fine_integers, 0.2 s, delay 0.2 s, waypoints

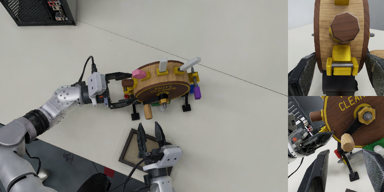R 277 17 116, 85 53 2, 47 -73 -50, 41. L 356 97 129, 52 -85 -2, -85 -52 0, 62. Camera 105 -38 942, 28 11 -95, 37 -93 0
27660,1705,11642,-18008,-314,-15657,4114,35555,9664,12885,16243,-9072,15836,6200

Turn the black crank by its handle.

30659,3010,11255,-18180,-151,-15543,4212,35555,9665,12885,16242,-9072,15836,2149
